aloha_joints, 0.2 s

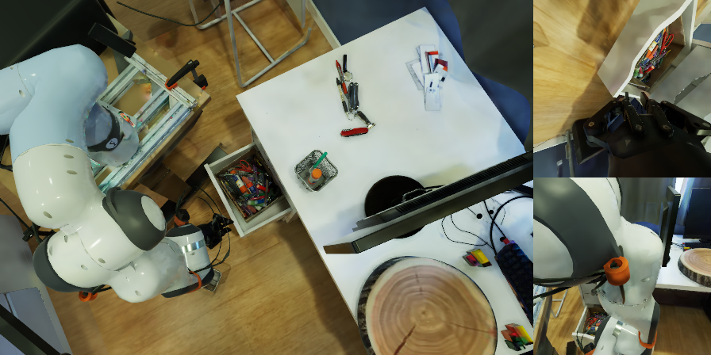R joints -25 73 8 -115 104 146 -140, 372 18 -198, 26 59 -76, -29 80 52, 31. Camera 526 42 1038, -13 16 -98, 78 63 0
[-0.429, 1.276, 0.141, -1.999, 1.810, 2.552, -2.440, 0.35]

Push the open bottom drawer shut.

[-0.456, 1.386, 0.119, -1.893, 1.801, 2.521, -2.364, 0.34]
